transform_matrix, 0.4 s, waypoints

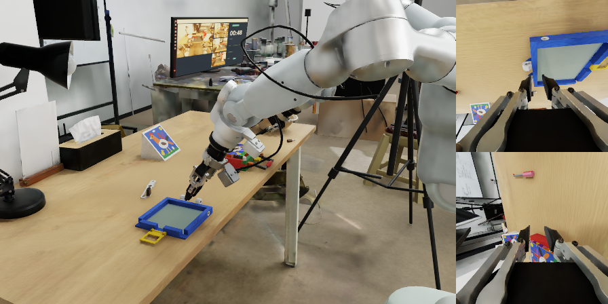R 604 -163 83, 78 -12 -62, -61 8 -79, 32. L 591 336 42, 51 1 -86, -1 100 0, 22. Camera 121 1120 484, 40 -86 -33, -91 -42 0
right matrix: -0.144 -0.611 0.778 0.604 -0.989 0.076 -0.123 -0.163 0.016 -0.788 -0.616 0.083; gripper: 0.032
left matrix: -0.862 -0.007 0.507 0.591 -0.004 1.000 0.006 0.336 -0.507 0.003 -0.862 0.042; gripper: 0.022

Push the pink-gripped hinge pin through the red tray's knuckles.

right matrix: -0.024 -0.650 0.759 0.620 -0.977 -0.147 -0.157 -0.196 0.213 -0.745 -0.631 0.080
left matrix: -0.859 -0.008 0.512 0.591 -0.008 1.000 0.003 0.334 -0.512 -0.002 -0.859 0.050; gripper: 0.023
